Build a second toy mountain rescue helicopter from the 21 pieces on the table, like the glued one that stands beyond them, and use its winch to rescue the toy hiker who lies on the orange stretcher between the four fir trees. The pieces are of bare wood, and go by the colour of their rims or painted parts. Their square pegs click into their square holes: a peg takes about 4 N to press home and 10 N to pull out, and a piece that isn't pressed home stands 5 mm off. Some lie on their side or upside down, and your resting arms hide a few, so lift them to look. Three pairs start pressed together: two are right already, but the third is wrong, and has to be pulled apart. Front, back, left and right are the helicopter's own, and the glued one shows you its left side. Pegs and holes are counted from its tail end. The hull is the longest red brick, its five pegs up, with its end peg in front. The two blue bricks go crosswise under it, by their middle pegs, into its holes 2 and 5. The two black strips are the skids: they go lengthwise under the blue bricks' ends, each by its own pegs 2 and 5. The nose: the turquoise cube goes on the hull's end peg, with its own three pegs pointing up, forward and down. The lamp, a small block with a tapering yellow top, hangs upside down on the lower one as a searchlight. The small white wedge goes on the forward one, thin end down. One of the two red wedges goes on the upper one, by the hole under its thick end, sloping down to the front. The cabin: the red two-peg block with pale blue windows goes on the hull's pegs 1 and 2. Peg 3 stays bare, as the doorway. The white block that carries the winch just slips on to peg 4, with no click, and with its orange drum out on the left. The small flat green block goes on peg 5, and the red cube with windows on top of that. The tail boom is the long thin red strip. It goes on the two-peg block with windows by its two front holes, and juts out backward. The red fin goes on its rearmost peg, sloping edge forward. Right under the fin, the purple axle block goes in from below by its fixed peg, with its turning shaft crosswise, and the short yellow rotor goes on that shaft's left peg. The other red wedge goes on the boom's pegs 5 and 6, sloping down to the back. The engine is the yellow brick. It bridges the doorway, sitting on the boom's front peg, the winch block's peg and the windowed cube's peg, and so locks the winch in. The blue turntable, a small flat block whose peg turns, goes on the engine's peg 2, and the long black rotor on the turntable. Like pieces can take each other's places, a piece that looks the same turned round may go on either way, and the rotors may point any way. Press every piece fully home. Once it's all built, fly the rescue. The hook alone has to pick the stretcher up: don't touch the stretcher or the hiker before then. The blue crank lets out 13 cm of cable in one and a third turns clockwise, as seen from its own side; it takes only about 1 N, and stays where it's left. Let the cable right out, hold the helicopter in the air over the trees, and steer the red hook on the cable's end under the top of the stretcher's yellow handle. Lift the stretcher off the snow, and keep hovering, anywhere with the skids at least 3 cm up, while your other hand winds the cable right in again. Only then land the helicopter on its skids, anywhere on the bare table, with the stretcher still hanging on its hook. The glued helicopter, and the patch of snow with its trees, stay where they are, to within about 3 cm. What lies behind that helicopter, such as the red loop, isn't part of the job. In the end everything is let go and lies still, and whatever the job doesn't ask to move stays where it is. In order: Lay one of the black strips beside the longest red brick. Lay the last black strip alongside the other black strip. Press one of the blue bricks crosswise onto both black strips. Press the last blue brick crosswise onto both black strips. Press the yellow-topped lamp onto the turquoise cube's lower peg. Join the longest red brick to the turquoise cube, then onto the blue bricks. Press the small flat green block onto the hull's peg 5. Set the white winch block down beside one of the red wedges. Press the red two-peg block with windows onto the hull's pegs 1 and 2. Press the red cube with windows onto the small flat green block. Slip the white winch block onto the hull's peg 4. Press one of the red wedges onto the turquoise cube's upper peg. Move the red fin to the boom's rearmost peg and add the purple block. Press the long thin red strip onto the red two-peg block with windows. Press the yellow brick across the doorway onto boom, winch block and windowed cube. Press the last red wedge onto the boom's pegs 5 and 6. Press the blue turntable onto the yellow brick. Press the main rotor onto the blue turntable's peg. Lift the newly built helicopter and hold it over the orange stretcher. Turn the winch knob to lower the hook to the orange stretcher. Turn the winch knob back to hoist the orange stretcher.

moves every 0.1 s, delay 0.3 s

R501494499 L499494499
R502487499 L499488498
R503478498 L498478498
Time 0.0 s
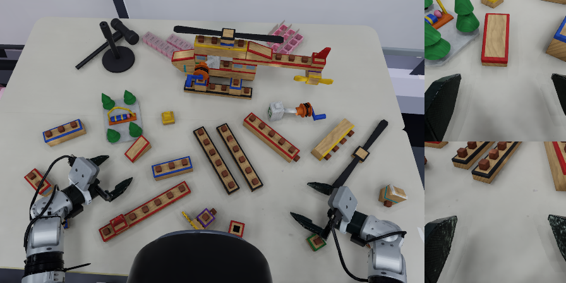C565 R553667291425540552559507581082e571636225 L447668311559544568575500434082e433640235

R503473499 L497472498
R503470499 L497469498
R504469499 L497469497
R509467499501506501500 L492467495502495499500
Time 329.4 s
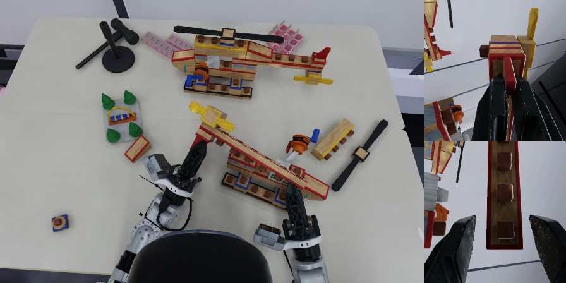C565 R538629291478464591472413459048e572632217 L499632311548450572472414458006e458653236

R498496507
R499497505
R499497504
R499497503
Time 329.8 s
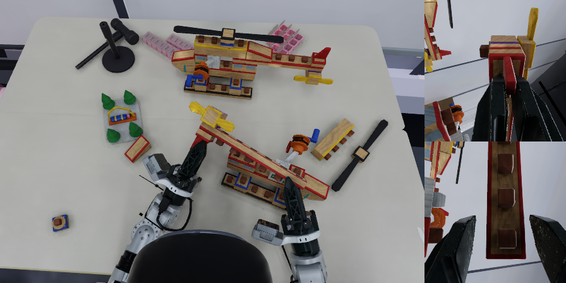C565 R538629293478464591473413459048e572632218 L499632311548450572472414458006e458653236

R499497502
R500498501501499500460
R500498501501499500460
R500498502501500500464
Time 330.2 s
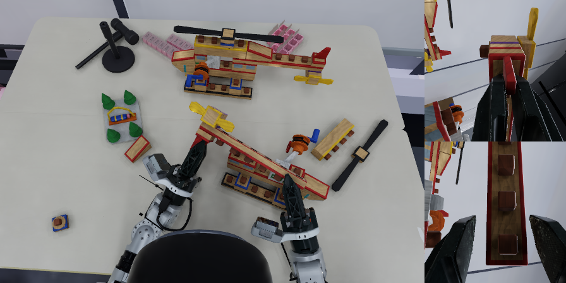C565 R537629293478465591472413459048e572633219 L499632311548450572472414458006e458653236

R500499502500500500469
R501499502500500500469
R501500501500500499469
hold
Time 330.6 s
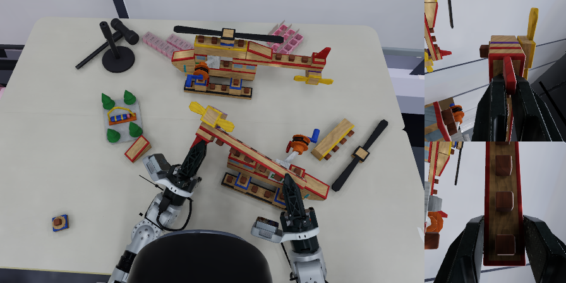C565 R537628293478464591473413459031e572633219 L499632312548450572472414458006e458653236

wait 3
L500499500500500500519
L500499500500500500519
L500500500500500500515
R499498499
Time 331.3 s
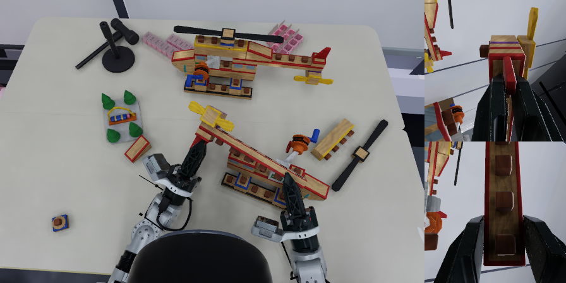C565 R537628294477464590473413459031e572633220 L499632312548450572472414458008e458653236

R499498499
R499498499
R499498499
L501503495
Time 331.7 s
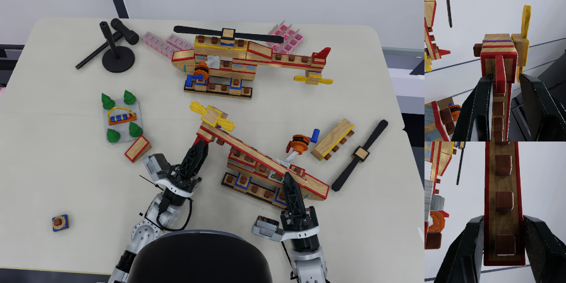C565 R538629294478465591472413460031e572633220 L499631311548449571472414458024e458653236

L503505490
L506504482
L509502477
L508494478
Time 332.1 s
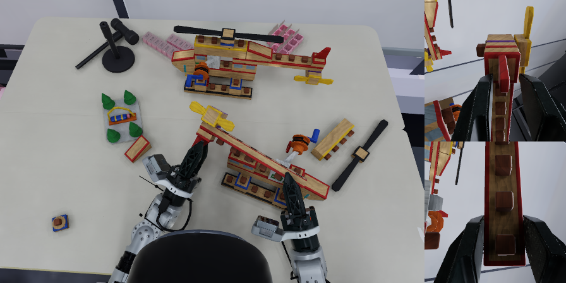C565 R537628294477465591472413459031e572633220 L499632311548450572472413458024e458653235

L506485483
R499500502496499503490 L504486490
R498500504491499505490 L503492495
R498501508485498508490 L502498498
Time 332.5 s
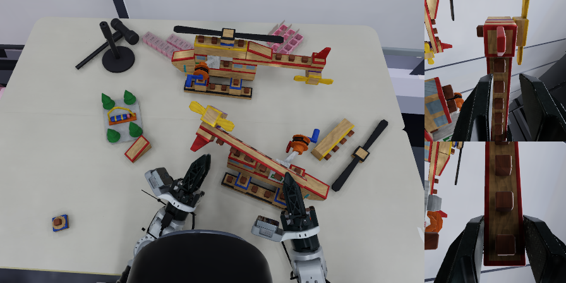C565 R537628294477464591472413459031e572633220 L501633304548450573472413459024e459652229

R497501510482498510490
R496501510480497511490
R496500510480497511490
R496500509481497510490
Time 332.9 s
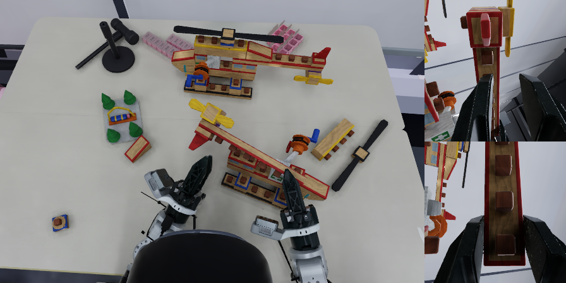C565 R537628295478473594478408468031e573631220 L501630303548449572472414458024e459652228

R496500509483497510490
R496500508485498509490
R497500507485498508490e475528482
R495495506487497508490e454545478
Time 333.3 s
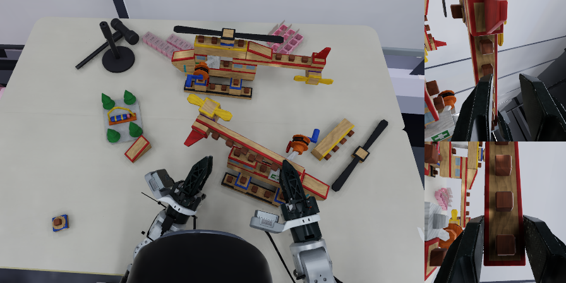C565 R536628299478491597491401489031e574630222 L501630302548450572472414458024e459652228

R493491506488495506490
R492492506487494505490
R492494505485494506490
R491495504483494508490e458523540
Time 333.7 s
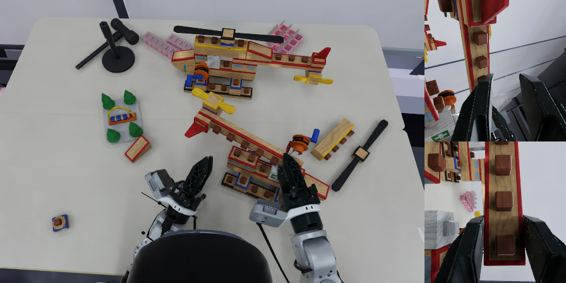C565 R536630302479507598505400508031e565640220 L502630302548450572472414458024e459652228

R491497503482494508490e476512545
R491498502482494508490
R492500501482495508490
R491501501483496510490
